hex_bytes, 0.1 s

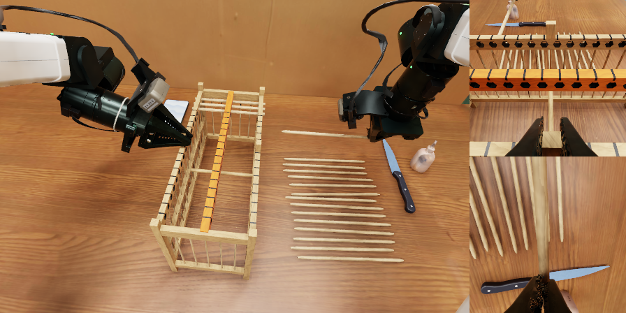R 293 374 386, 4 97 23, 9 -24 97, 5. L -87 336 336, 91 41 -10, -11 0 -99, 12. Camera 523, 1 75 66, 100 -2 0

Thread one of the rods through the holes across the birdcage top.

800800800800800800FFF800800800800800800FFF
